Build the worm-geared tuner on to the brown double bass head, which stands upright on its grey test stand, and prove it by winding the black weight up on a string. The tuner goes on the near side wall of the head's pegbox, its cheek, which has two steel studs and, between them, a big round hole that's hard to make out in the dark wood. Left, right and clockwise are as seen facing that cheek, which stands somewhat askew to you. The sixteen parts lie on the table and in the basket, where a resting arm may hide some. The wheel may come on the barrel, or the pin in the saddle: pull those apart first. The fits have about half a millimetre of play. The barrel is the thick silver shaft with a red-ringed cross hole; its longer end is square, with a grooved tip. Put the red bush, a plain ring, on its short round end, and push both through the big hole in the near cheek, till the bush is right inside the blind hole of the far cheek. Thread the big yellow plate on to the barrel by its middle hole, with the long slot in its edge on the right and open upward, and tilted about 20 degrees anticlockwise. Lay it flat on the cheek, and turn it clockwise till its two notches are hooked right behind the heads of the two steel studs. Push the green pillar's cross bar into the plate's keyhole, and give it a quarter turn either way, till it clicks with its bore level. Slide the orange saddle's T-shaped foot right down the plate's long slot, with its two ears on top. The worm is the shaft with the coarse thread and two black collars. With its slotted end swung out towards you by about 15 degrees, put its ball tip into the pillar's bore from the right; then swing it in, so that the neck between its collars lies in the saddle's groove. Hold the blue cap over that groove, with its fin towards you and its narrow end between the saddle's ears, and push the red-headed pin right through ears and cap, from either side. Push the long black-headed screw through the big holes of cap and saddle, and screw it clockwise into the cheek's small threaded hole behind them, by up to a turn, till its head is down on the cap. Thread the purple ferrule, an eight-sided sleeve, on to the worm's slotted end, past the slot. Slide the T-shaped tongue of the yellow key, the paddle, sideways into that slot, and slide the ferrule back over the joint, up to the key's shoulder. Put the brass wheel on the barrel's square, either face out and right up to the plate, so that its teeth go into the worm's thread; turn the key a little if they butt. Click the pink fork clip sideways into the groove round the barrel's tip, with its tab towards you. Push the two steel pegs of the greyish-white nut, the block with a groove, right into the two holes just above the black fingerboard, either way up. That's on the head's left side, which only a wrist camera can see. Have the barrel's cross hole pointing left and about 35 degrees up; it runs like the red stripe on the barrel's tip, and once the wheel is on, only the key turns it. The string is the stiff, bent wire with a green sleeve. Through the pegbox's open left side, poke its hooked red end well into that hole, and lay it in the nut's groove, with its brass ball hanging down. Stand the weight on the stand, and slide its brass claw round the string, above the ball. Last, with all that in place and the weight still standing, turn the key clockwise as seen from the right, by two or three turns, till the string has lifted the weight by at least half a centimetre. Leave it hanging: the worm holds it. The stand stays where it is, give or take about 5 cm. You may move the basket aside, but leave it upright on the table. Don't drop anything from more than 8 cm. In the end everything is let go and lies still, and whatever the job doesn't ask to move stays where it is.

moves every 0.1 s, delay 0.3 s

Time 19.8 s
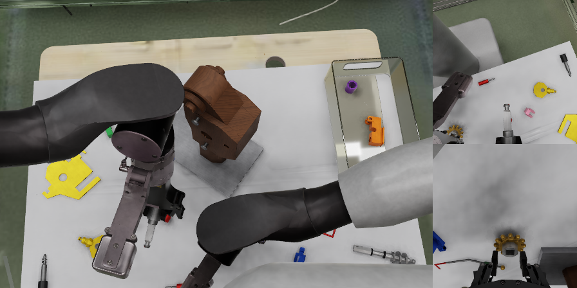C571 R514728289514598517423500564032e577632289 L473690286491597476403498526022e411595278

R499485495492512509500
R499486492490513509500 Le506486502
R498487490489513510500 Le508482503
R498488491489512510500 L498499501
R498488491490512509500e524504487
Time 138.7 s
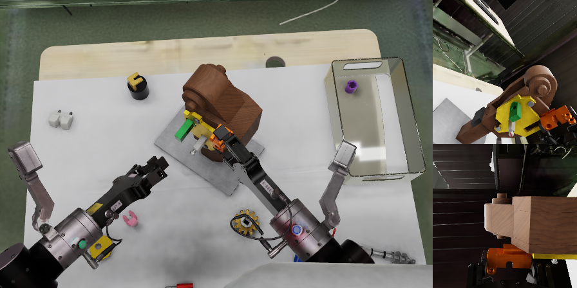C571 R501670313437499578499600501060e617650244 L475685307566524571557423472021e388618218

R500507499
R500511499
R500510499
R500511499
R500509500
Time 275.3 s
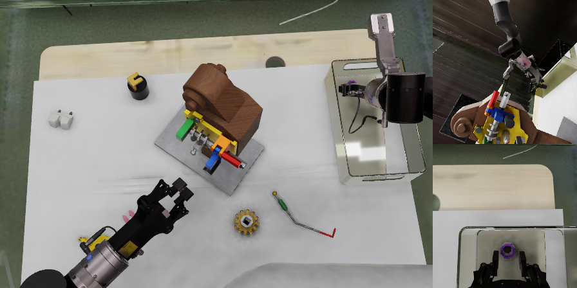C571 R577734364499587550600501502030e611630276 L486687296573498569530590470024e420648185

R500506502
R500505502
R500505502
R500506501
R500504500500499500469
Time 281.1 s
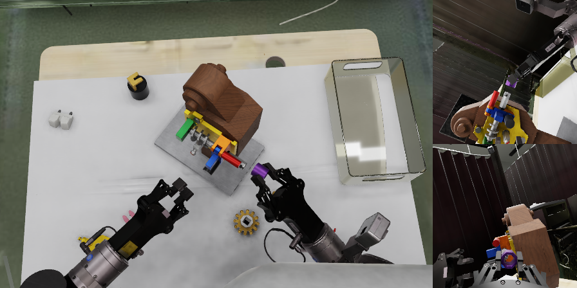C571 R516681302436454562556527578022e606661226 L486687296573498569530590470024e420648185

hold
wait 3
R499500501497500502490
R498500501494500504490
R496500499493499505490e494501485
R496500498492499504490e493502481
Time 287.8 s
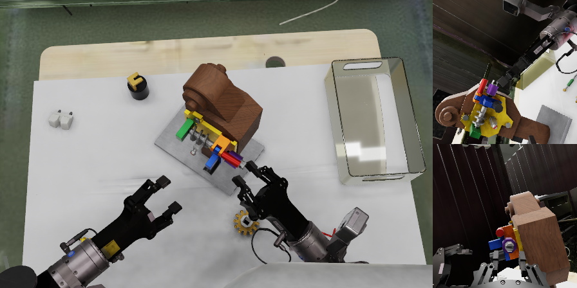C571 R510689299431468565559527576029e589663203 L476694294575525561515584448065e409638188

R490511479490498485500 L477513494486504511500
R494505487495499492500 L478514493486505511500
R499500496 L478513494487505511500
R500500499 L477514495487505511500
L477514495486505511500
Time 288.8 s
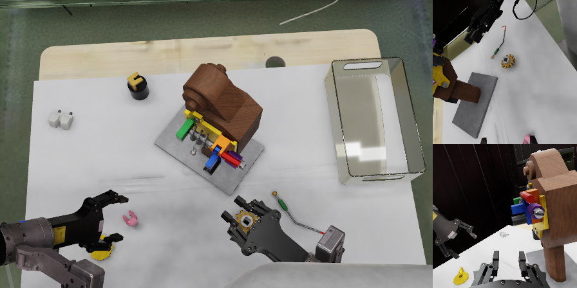C571 R506695291425494566563523574029e594657192 L454708287562574525478547414066e391621205

L477513498487504511500
L477512499487504510500
L481511500488503509500
L488507503493501506500
L495508503497501503500e501504512
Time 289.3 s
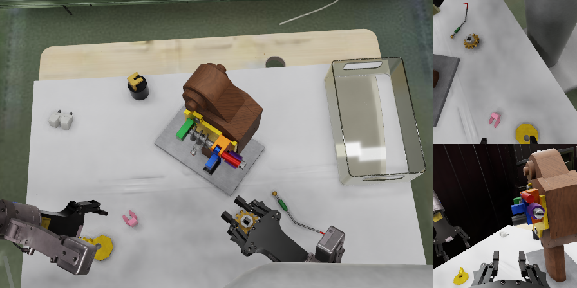C571 R506695291425494566563524574029e593657191 L441716282547588497464516408066e390622215

L496512500497501502500e500502511
L496511499497501502500
L498509499498501502500
L499508499498501502500
L499508499e500500508
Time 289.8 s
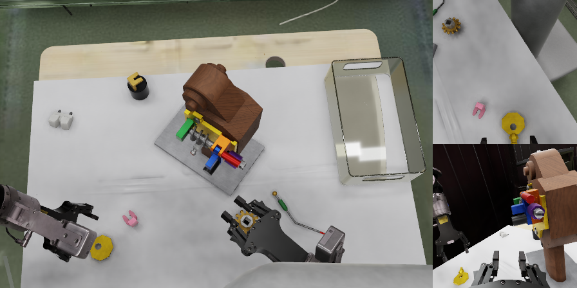C571 R506695291425494566563524574029e593657191 L437721282540591488461504408066e391627221

L499507500498500501500e499497509
L496507499497500502500
L498505500
L500503500
hold
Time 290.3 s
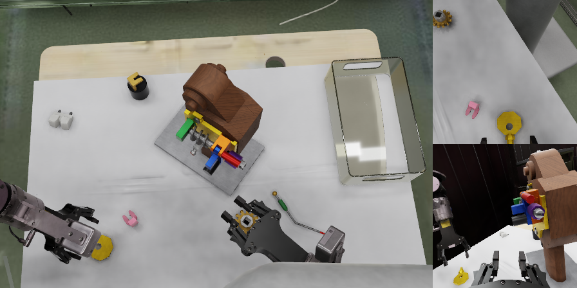C571 R506695291425494566563524574029e593657191 L436725281537591484460500408066e392628223

hold
hold
L502503499
L502506499
L503507498
L503507498
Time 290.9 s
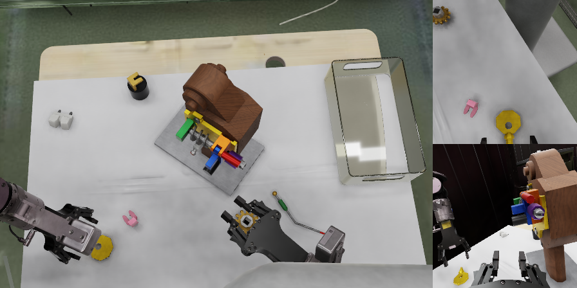C571 R506695291425494566563524574029e593657191 L436726281537591484460500408066e392629224

L503507498e498496505
L503507498e498495506
L499505499
L500505499
L502506499
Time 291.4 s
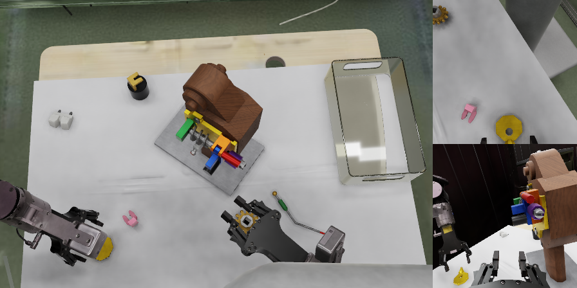C571 R506695291425494566563524574029e593657191 L437729280538591484460500408066e393630225

L503507498
L503508498
L502508498
L503507497e499498503
L502506498e499497503
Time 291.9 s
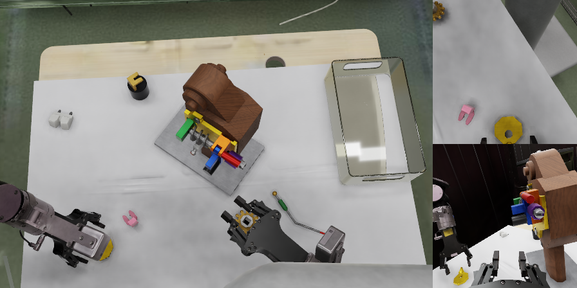C571 R506695291425494566563524574029e593657191 L438732280537591484461500408066e393631226

L500505499
L502506499
L504507499
L503507499
L503507499
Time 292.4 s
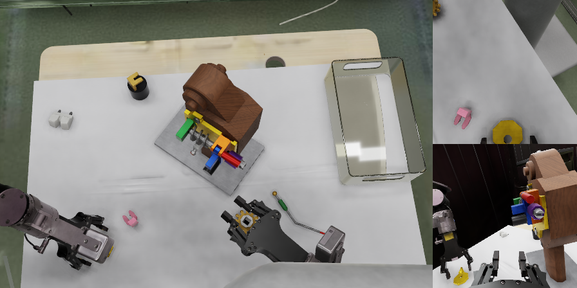C571 R506695291425494566563524574029e593657191 L439736279537591484460500408066e394632227

L503507499
L502505499
L501503499
hold
hold
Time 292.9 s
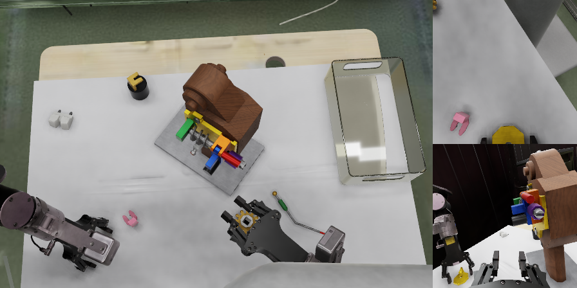C571 R506695291425494566563524574029e593657191 L440739279537591484461500408066e395634227

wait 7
L500500500500499500460
L500500500500499500460
L500500500500500500460
L500500500500500500460
L499500500500500500460
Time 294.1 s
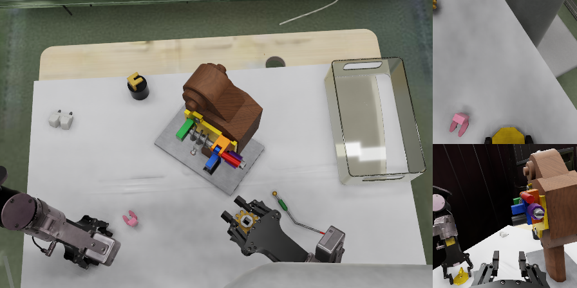C571 R506695291425494566563524574029e593657191 L440739279538591484461500408048e395634227

L499500500500500500460
hold
hold
hold
hold
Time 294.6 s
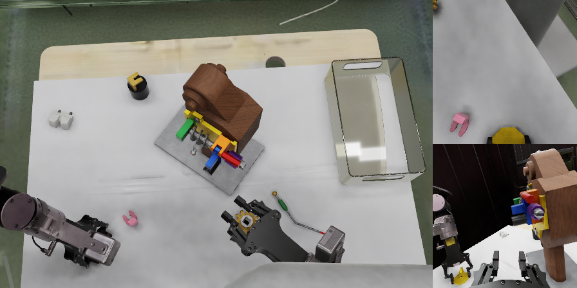C571 R506695291425494566563524574029e594656191 L440739279538591484461500408048e394633227

R506500495493501504500 L502488500
R512501491487502509500 L504476500
R512502488487501508500 L516474502502500496490
R510502489489501506500 L527477502503499494490
R509501490490501506500 L531479501503499493490
R509501491490500506500 L533481502503499493490
R509501491490500506500 L533483502503499493490
R509501491490501506500 L535483501504499492490
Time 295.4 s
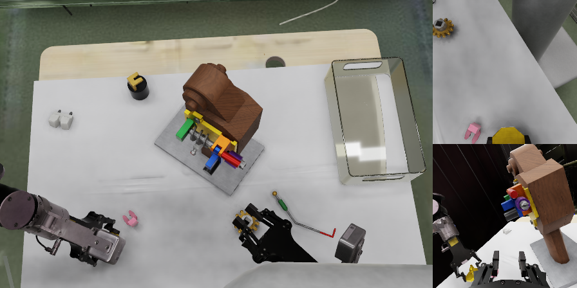C571 R511695287428498570561547564029e597653187 L449728279544589487463505407048e392629225

R505501494494501504500 L523489501502499495490
R505501494494500504500 L522489500502500495490
R508501493491500505500 L530486502503499493490
R509501491490501505500 L537483501503499492490
R505500493494501504500 L524489501502499495490
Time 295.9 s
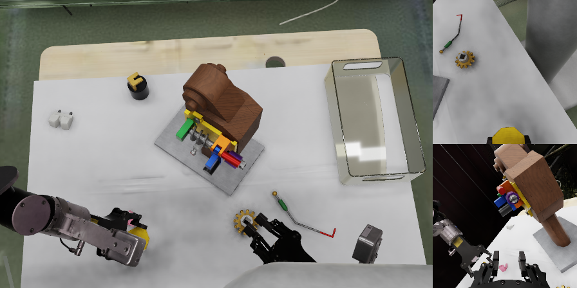C571 R516695283430502571556564553029e601648183 L464721281555584494467515407048e392629224

R505501493494500504500 L524488501502499494490
R508501493491500505500 L530485502503499493490
R509501492490501506500 L536483501503499492490
R505500494494500504500 L524489501502499495490
R500501498495500503500 L524488501502499495490
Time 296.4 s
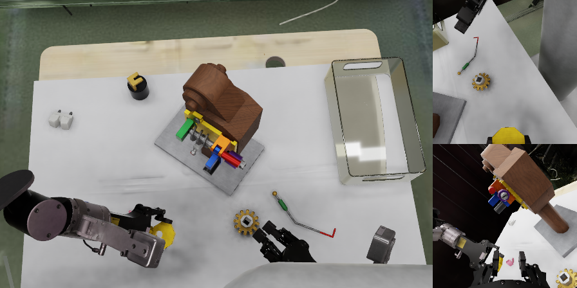C571 R519695280430507571551575543029e603645181 L477715281563578498470522407048e393631223

R498501503493501505500 L530485501503499493490
R497502505492501506500 L536482501503499491490
R498501503495500503500 L523489500502500495490
R499499502 L524489500502500495490
L530485501503499493490
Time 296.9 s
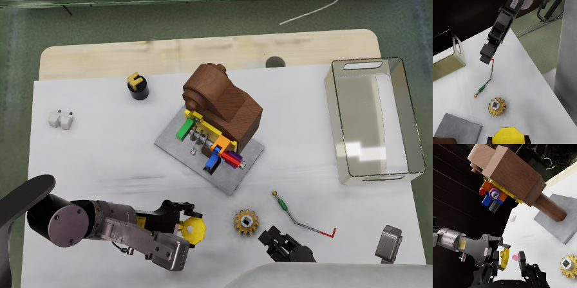C571 R520696280431510571545584531029e604643180 L491709283571570504476529408048e396636223

L534483501503499492490
L523489500502499495490
L519490500502499496490
L519490500502499496490
L519490500501500496490
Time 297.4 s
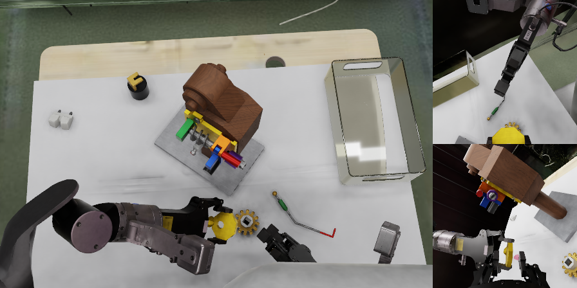C571 R520696280431511571544585530029e604643180 L504703283577563508480535408048e399641223

L515492500501500496490
L512493501501500497490
L510494500
L509494500501500498490
L509494500502500497490
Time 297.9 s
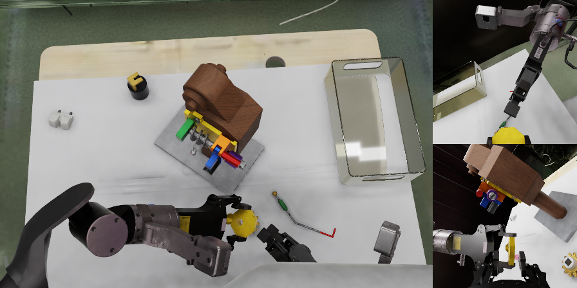C571 R520696280431511571544585530029e604643180 L511700284581558510484538409048e402644223

L509495500
L508495499
L506495500
L503496500
L502497500
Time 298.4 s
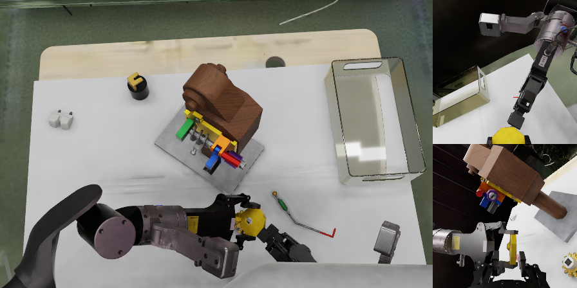C571 R520696280431511571544585530029e604643180 L515699284582556511485539409048e403646223

L502498500
L501498500
L501498500
L501498501
L501498501
L501498500
L501498500
L501498500
L501498500
L501498500
L501498500
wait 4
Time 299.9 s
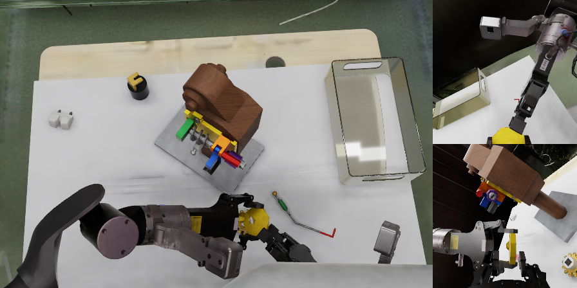C571 R520696281430511571544585530029e604644181 L515698284582556511485540410048e404646223

R501502503
R503503507501500499500
R500503508
R496502507
R494501505
R493501504
R493501504
R494501505
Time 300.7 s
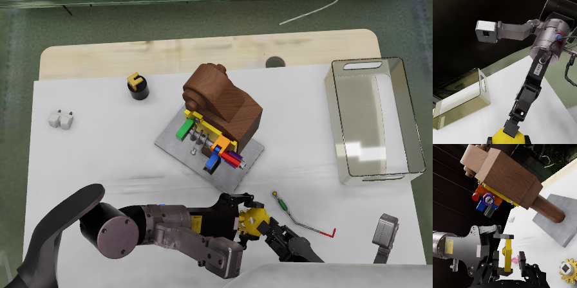C571 R520697284431511571545584531029e603646182 L515698284582556511485540410048e404646223

R495501503
R497501501
R498501499
R499501499500500501471
R499501499500500501471
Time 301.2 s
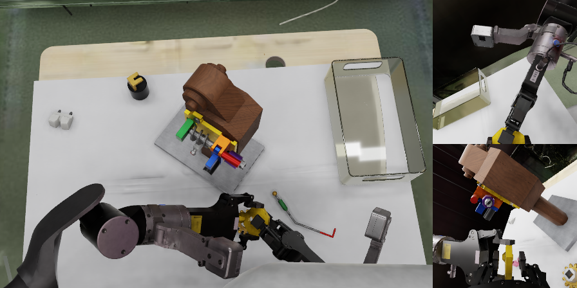C571 R518697286431511571545584531029e602647183 L515698284582556511485540410048e404646223

R499501499500500500483
R499501499499500500492
R499501499499500500492
R499501499500500500492
hold
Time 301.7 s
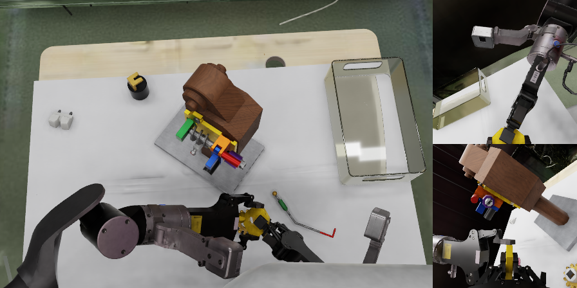C571 R517697286431510571544584531009e602648183 L515698284582556511485540410048e404646223

hold
hold
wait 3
L500500500500500499514
L500500500500500499510
L500500500500500500508
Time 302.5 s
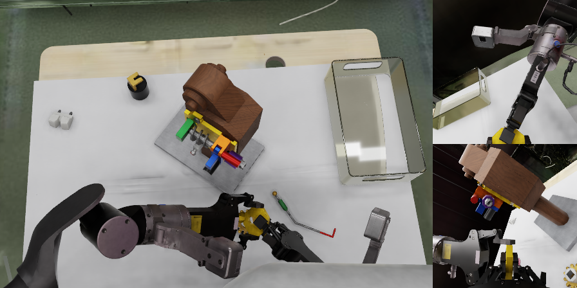C571 R517697286431510571544584531009e602648183 L515698284582556511485540410048e404646223

hold
hold
hold
hold
hold
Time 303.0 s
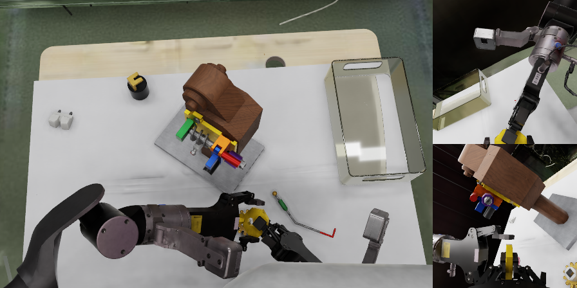C571 R517697286431510571544584531009e602648183 L515698284582556511485540410057e403645222

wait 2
L491495499500499499500
L481489498
L479492497497494495500
L482497497495489491500
L485504494493487491500
L488507495493487491500
R502495502507501499492 L490508495493487490500
R504490504514502499492 L490508495493487490500
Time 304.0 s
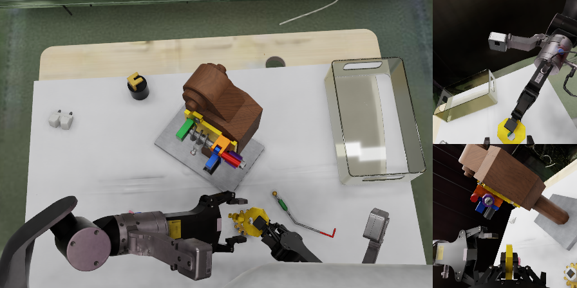C571 R517697286431510571544584531009e601648183 L507694283587545522505535407057e398638216

R504489504516503499492 L490508495493487490500
R503490504516503498492 L490508496493487490500
R502489504516503498492 L491508496493487490500
R502489504516503499492 L491507496493487489500
R503489504516503499492 L491507496493487489500
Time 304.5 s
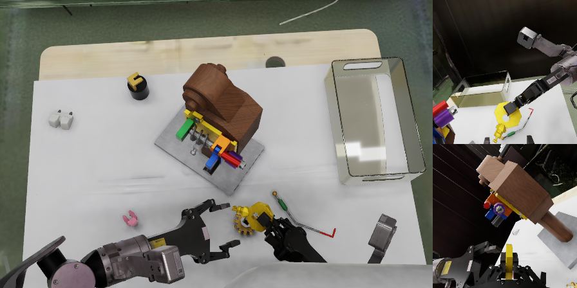C571 R519691288434493575548573549009e598650184 L503696282587530538533521408057e398636207

R503490504516503499492 L490507496493487490500
R503489505516503499492 L494505497496492494500
R503489505516502498492 L498504497499498499500
R503489505517502498492
R503489506517503498492
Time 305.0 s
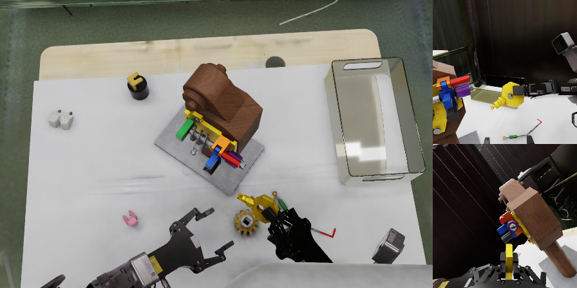C571 R521685289437472573552555566009e593655188 L499698281583521552552507415057e400636202

R499493507511503499492
R496496508506501500492
R494497506505500500492
R494497505505501500492
R494497504504501500492
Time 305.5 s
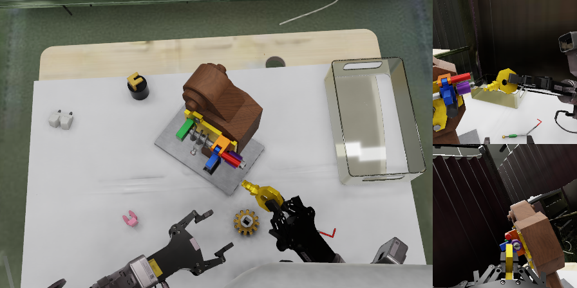C571 R521681292439458568555540573009e589659192 L499698281583521552552507415057e400636201

R494497504504500499492
R494497503503500499492
R496498502e493502501
Re494501499
hold
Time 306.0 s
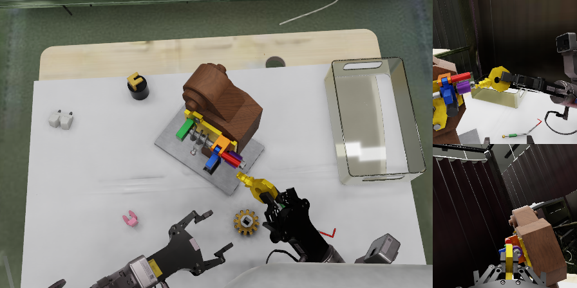C571 R519680294440454566556534575009e586662195 L499698281583521552552507415057e400636201

hold
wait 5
R500501502503498499492
R500501504505497498492
R502500506504499498492
R503500504
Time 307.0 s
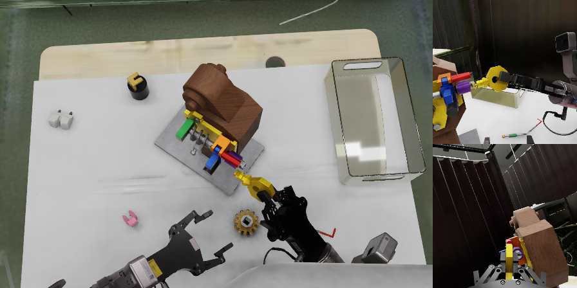C571 R518680295438453563555532577009e585662196 L499698281583521552552507415057e400636201

R502500502
hold
hold
hold
hold
